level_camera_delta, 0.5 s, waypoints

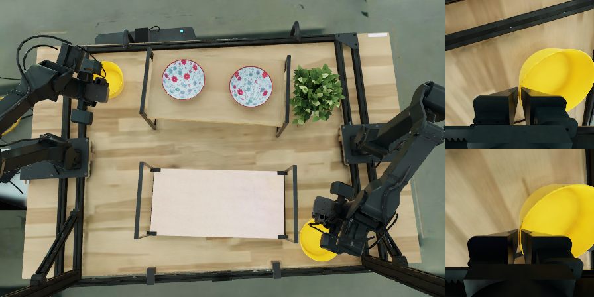R 288 956 -22, -22 97 -14, -31 -20 -93, 2. L -392 953 354, 20 97 17, 18 -20 96, 3. Camera 1029, -1 98 19, 100 1 0

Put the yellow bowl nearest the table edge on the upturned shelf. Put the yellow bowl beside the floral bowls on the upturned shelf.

R504450513497500499498 L528442442503500493497
